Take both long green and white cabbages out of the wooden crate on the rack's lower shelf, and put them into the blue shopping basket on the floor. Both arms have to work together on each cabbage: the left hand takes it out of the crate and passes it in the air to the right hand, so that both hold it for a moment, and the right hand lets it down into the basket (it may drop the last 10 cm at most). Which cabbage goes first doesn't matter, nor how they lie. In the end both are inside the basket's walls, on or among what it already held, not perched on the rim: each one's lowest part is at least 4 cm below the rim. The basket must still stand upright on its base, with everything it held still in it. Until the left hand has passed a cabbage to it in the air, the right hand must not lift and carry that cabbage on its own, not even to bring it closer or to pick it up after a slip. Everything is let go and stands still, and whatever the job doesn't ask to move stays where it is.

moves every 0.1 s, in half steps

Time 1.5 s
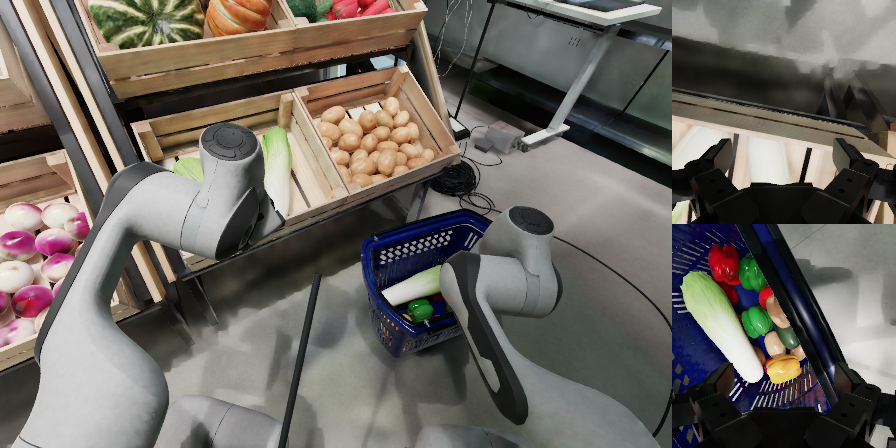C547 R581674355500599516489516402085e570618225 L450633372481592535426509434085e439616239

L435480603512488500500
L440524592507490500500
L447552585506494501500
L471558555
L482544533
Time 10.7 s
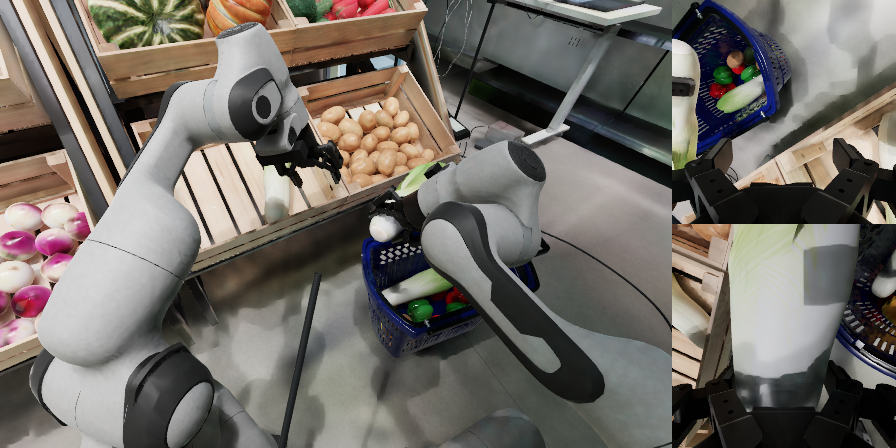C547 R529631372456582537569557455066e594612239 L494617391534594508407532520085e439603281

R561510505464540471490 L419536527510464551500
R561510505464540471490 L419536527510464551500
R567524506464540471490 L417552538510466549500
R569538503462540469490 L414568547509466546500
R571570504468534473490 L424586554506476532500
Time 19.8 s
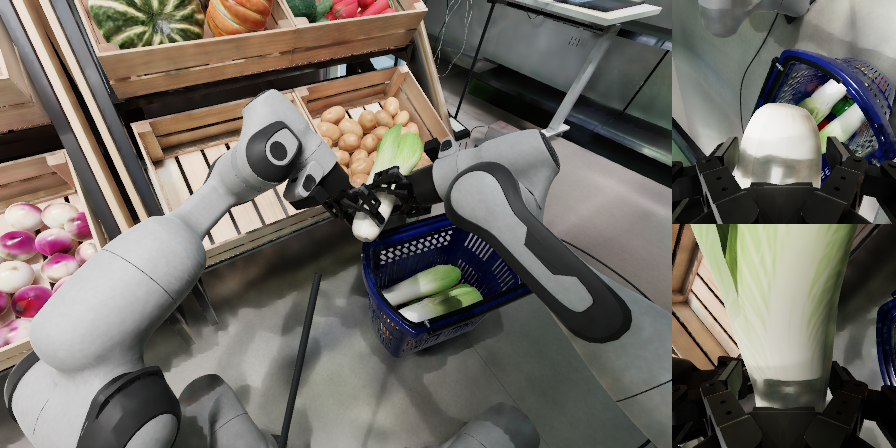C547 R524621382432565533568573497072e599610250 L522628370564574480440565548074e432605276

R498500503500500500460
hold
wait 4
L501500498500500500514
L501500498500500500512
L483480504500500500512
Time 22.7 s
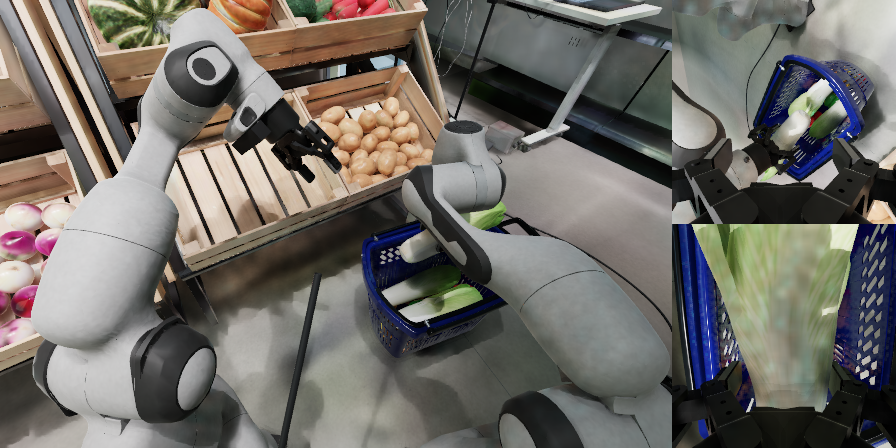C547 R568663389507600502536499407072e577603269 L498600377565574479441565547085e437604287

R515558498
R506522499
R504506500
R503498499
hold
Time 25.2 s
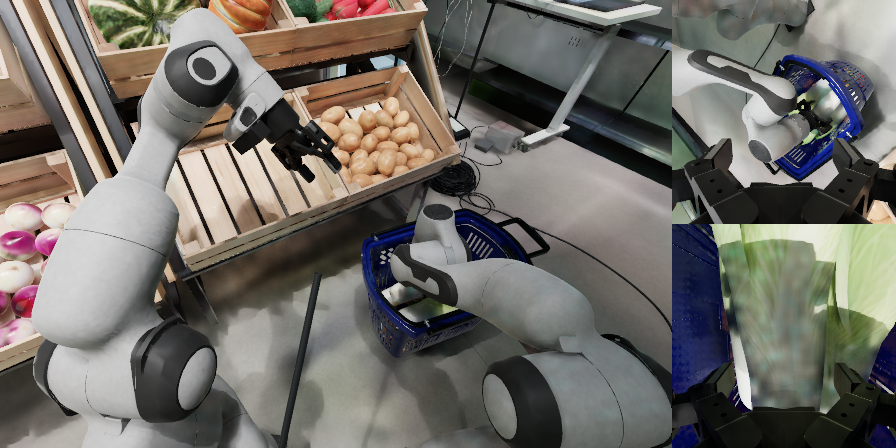C547 R569715388508600503536500407085e575603278 L498600377564574479441565547085e437604287

hold
hold
hold
hold
hold
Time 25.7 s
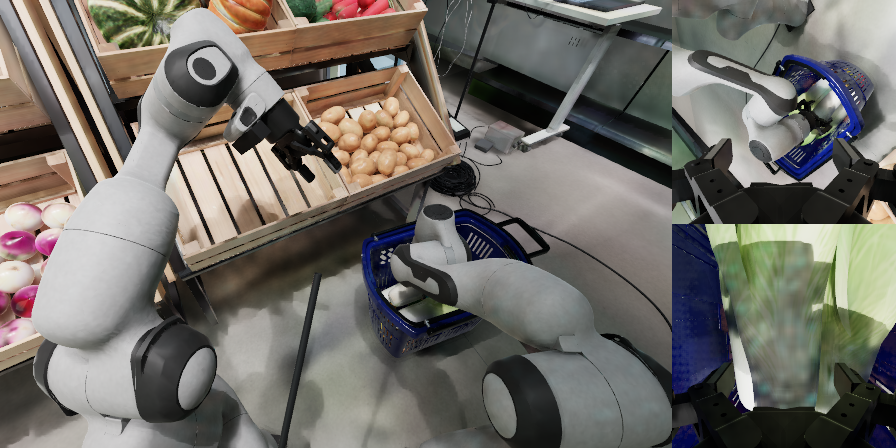C547 R569715388508600503536500407085e575603278 L498600377564574479441565547085e437604287

hold
R501476498
R500454496
R502414489
R502394485
R504382486
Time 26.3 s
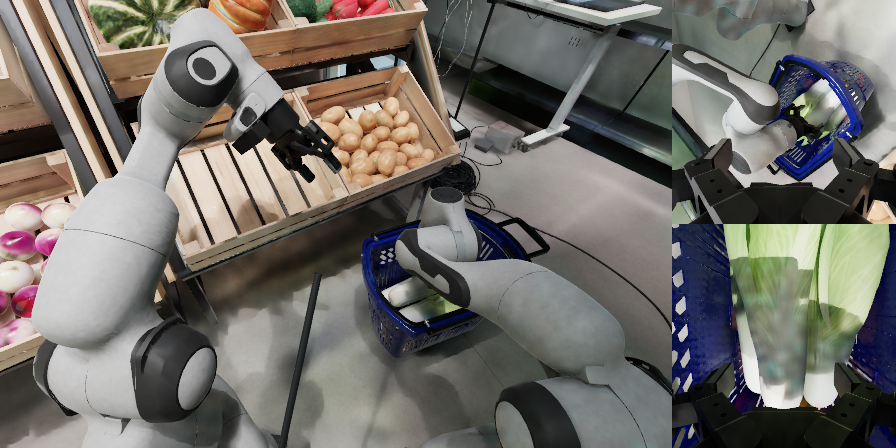C547 R570701387508600503536500407085e577603271 L498600377564574479441565547085e437604287

R501382487
R501384487
R501382487
R502386485
R501394487
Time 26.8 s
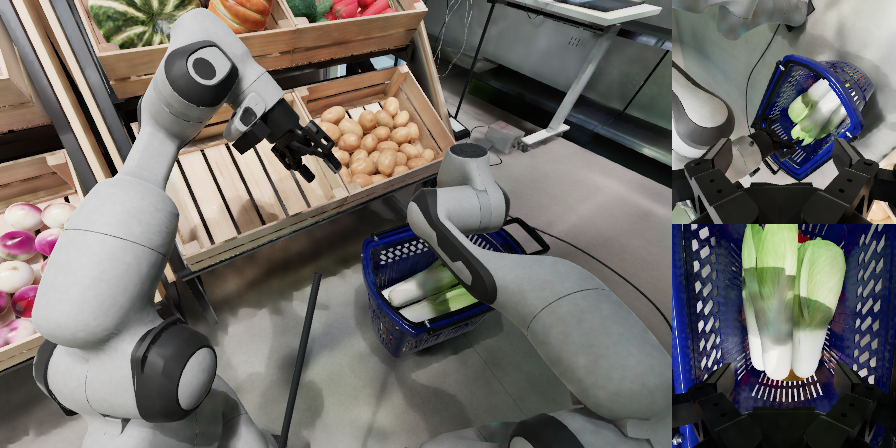C547 R571667384508600503536500407085e578603263 L498600377564574479441565547085e437604287

R499424490
R500446493
R499480494
R498494499
hold
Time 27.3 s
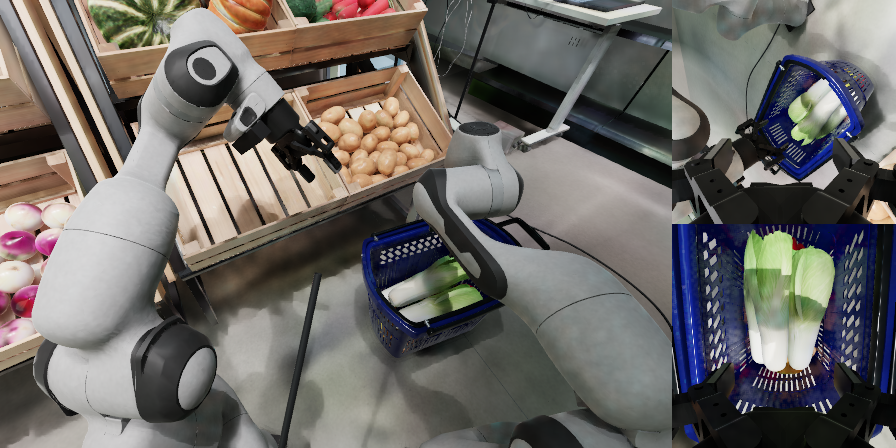C547 R572657383508600503536500407085e578603262 L498600377564574479441565547085e437604287

hold
hold
hold
hold
hold
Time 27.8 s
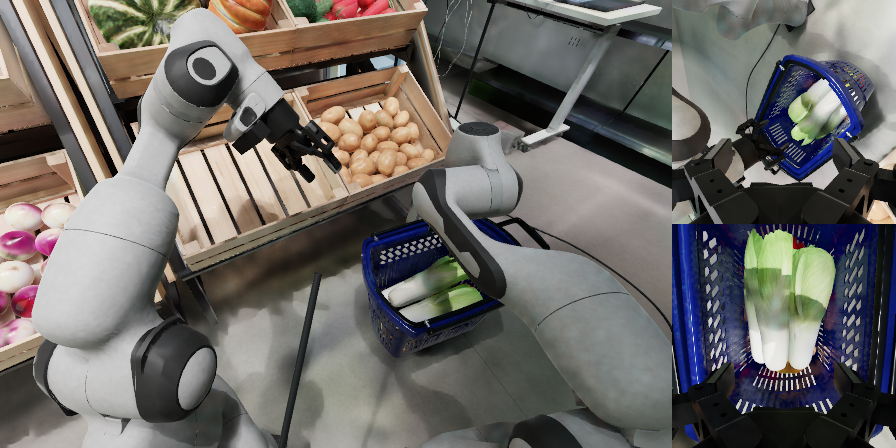C547 R572657383508600503536500407085e578603262 L498600377564574479441565547085e437604287

hold
hold
hold
hold
hold
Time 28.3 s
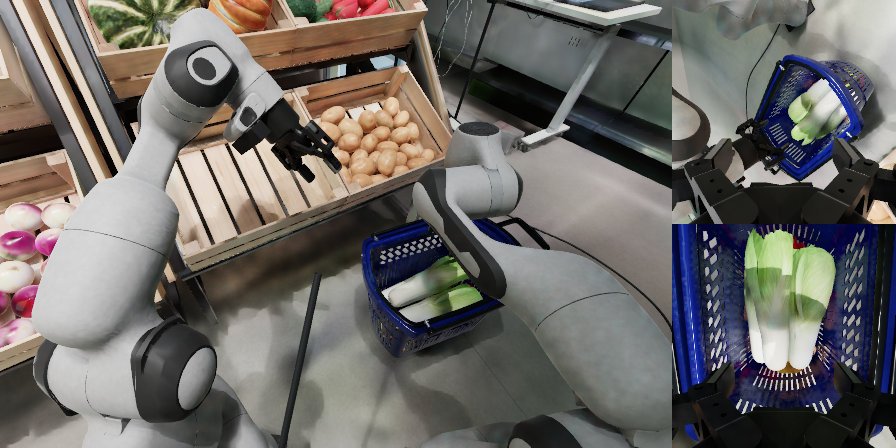C547 R571657383508600503536500407085e578603262 L498600377564574479441565547085e437604287

hold
hold
hold
hold
hold
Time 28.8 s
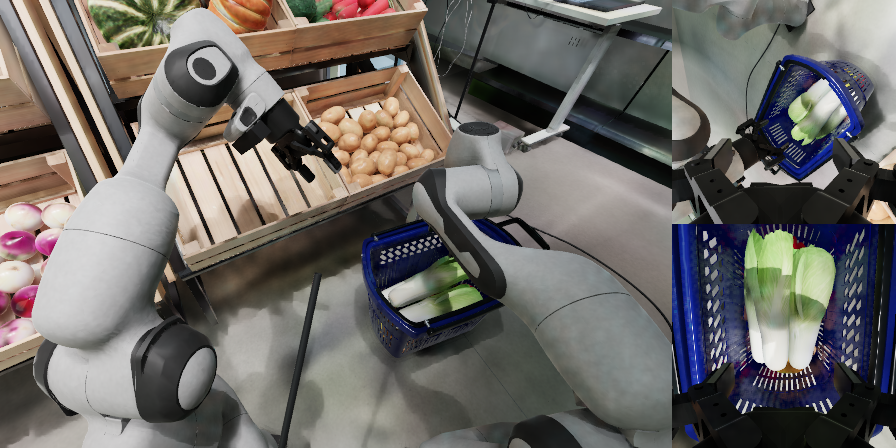C547 R571657383508600503536500407085e578603262 L498600377564574479441565547085e437604287

done
